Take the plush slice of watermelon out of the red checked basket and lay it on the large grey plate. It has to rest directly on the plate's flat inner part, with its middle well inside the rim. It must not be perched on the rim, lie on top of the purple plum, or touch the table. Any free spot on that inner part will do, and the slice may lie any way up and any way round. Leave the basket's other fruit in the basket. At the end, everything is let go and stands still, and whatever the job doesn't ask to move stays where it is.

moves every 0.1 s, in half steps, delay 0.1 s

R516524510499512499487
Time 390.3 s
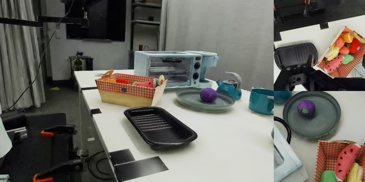C517 R478471405489599503481495598087e389409334

R533546521499524499487
R538556527497528497489
R545568531496534499500
R551572534496536499500
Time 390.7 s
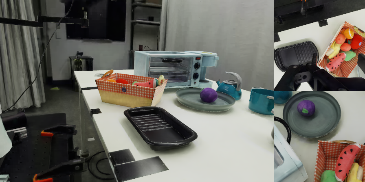C517 R482478408491599504491495600074e391408336

R548564531496534499500
R550566532496536499500
R552566532497538497500
R547560530497536497500
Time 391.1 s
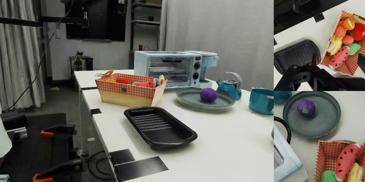C517 R489488413492600504508497600074e398407340

R550564530496538496500
R551568531494538497500
R550562527494534497500
R552566527494536497500
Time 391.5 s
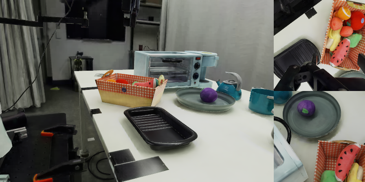C517 R496499418494600505527497596074e406406345

R557568528493538496500
R552560527493534496500
R552564530493536496500
R555566532494538497500
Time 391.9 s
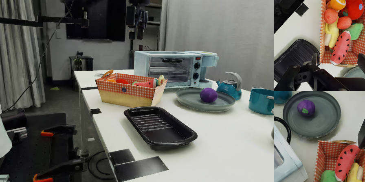C517 R502509421496600503544499590074e415406348

R551560531494534497500
R552566532494536497500
R551566531496534496500
R547564530497534497500
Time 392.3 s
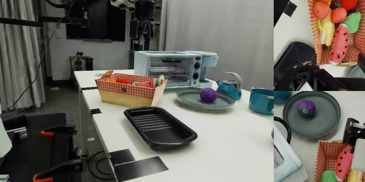C517 R508520425498600502558500581074e424408352

R537544523499524499500
R530538518499520499500
R527532515497518497500
R524530513497518497500
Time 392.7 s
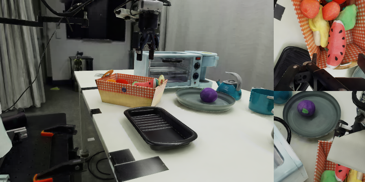C517 R511526427498600502566500575074e430409354

R520528511497516497500
R517524511497514497500
R517520511497512497500
R516516510497512497500
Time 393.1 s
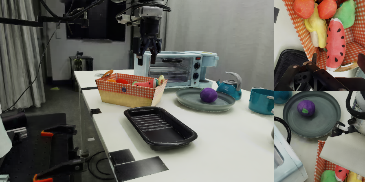C517 R512530427499600501570500571074e433410355

R514516511497512497500
R514516511497510497500
R513512513499508499500
R511508511499506499500
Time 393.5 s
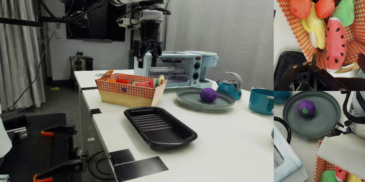C517 R513533427499600500573501568074e435411356

R511502511
R510500510
R509498508
R509498508
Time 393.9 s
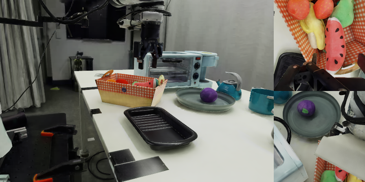C517 R513533428499600500574501568074e436411356

R507498507
R504500504
hold
hold
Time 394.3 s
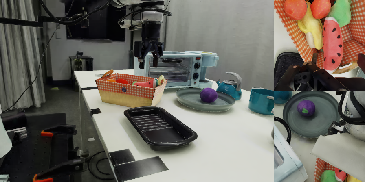C517 R514533429500600500574500567074e437412356

hold
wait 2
R499528499
R497556500
R499576501
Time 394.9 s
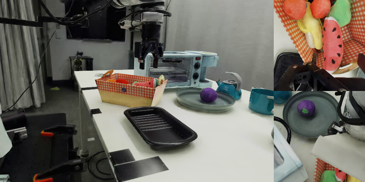C517 R514535429500600499574501567074e439413357

R497570500
R499564499
R500552497
R501544496
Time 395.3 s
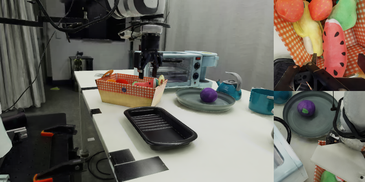C517 R514546430498600499574502567074e444415359

R500538494
R500534494
R499528493
R499526493
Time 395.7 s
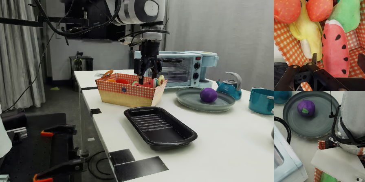C517 R514550430498600499574502567074e447417360

R499524493
R499522493
R499520493
R500514492501500496460
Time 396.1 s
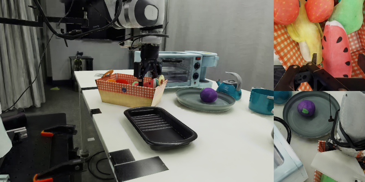C517 R514553430498600499574502567074e449418360

R500510492501500496460
R500506492500500497460
R499504490500500497460
R500502492500500497460
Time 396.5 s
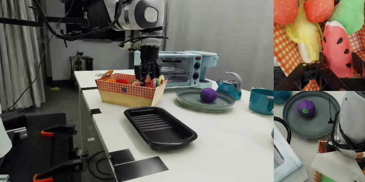C517 R514554430499600500574501567043e449418361

R500502492501500499460
R500502492501500499460
R499500493501500499460
R497498494500500500460
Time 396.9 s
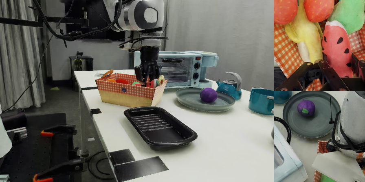C517 R514555430500600500574500567042e449418361

R497496494
R497496494
R497496494
R497496497
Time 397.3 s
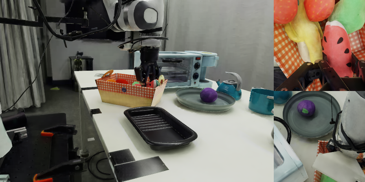C517 R514555429500600500574500567042e449418361

R497496497
hold
hold
hold
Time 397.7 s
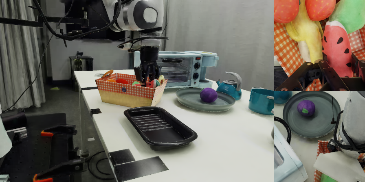C517 R514554429500600500574500567042e447417360

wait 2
R499452501
R499404501
R508362500
R517336503
R542368503
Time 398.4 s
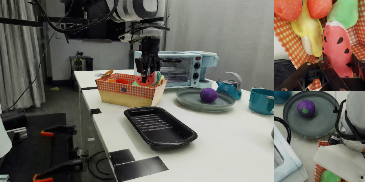C517 R516536429501600500575499567041e441414358

R564412504
R583454501
R571486503
R582504505
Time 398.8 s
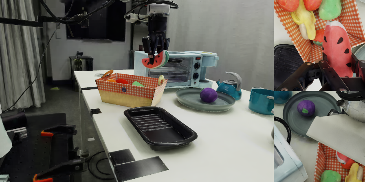C517 R524525428502600500575498567041e440413356

R592512510
R606514512
R593514511
R599516508
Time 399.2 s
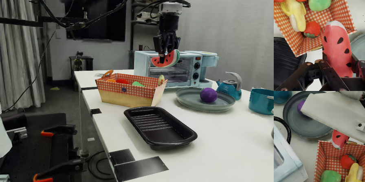C517 R535525428500600502575499566041e447416358

R603516507
R615514507
R599514505
R602520505
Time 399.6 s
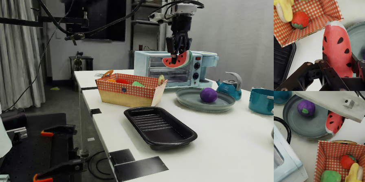C517 R547526429500600502575499567041e455422360

R605528505
R609532504
R596532503
R579544503
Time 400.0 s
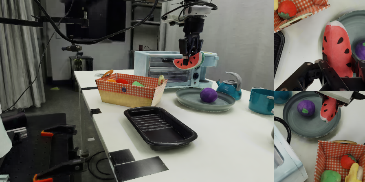C517 R557527429500600502575499567041e461427362

R559552503
R548554503
R541550501
R538544501
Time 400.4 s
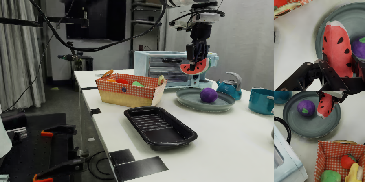C517 R562533429499600502575500567041e467433363

R535538501
R534534500
R534532500
R533532499
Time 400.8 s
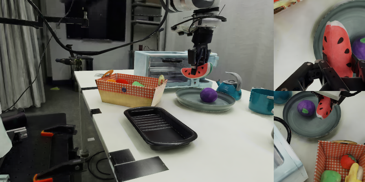C517 R563536429498600502575500567041e469435364

R533534499
R531530500
R530524501
R528520500
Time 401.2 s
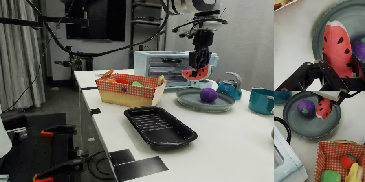C517 R564538429498600501575501567041e470437364

R525516500
R525516500
R525516500
R523516500
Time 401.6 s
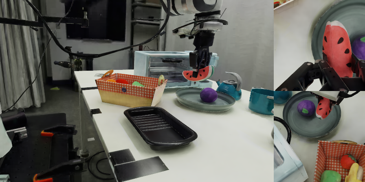C517 R566539429499600501574501567041e471438365

R516514501
R508508500
hold
R499496501
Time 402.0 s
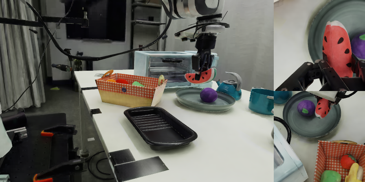C517 R568541429499600500574501567041e472440365

R497494500
R496496499
R494496497
R496498496
